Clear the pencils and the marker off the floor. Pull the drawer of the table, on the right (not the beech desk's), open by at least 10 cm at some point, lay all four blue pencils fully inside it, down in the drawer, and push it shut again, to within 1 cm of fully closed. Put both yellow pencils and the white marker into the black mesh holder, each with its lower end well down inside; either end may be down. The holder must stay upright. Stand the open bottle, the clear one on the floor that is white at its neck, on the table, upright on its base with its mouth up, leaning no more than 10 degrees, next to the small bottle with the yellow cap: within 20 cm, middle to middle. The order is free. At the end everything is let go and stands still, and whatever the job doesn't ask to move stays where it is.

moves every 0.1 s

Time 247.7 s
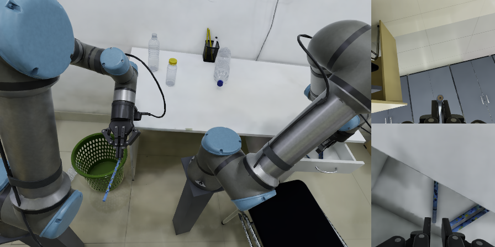C549 R692697393500600500588501547016 L470665347505549413598480494007

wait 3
L505501508501498500494
L519502529506490500494
L538502562511479499494
L554498596516468498494
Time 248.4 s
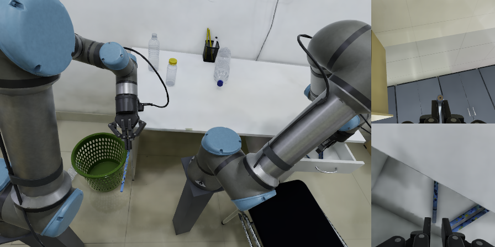C549 R692697393500600500588501547016 L479665361519557420597479508006

L561488624518461496494
L560472644518457493495
L537477596511472494495
L531465599509473491495
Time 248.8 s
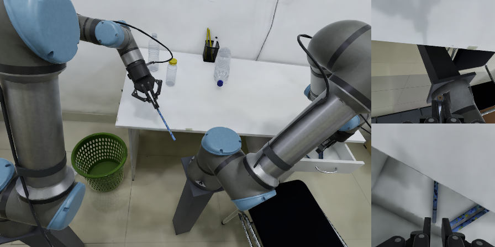C549 R692697393500600500588501547016 L497658403554567448583467545006

L527450607509472488495
L522454596508475489495
L514451582506480488495
L509448575505482487495
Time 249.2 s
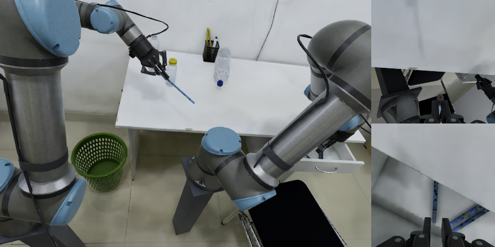C549 R692697393500600500588501547016 L505640436575561473562452562006

L507435587506480485495
L502457552504487490495
L500481523502495496495
L500496505
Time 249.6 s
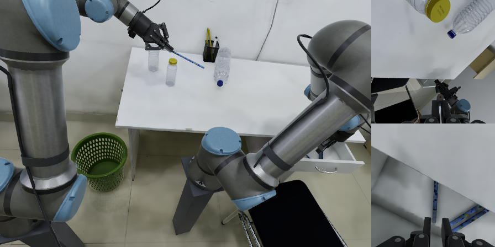C549 R692697393500600500588501547016 L506626454584553488546443568006

hold
hold
hold
R515477500499504495500
R545424500496511486500
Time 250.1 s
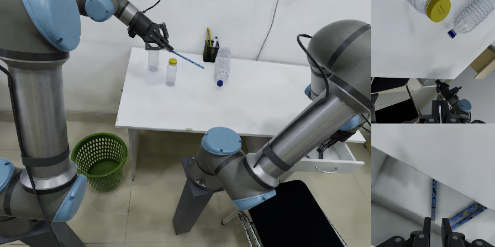C549 R695692393503600499590498544016 L506626454584553488546443568006

R568370497495518478500
R549400498496513484500
R528428496498510489500
R509474498499504496500
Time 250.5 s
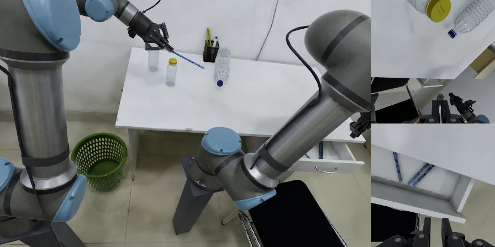C549 R710662392519598492594484531016 L506626454584553488546443568006

R508478499500503496500
hold
hold
hold
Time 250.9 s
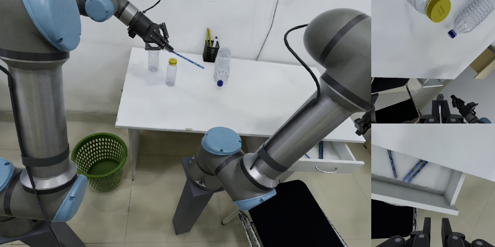C549 R712656392522597492594481529016 L506626454584553488546443568006

hold
R496499507500499501500
R484497526501497503500
R464494554502493506500
R442489580503490508500
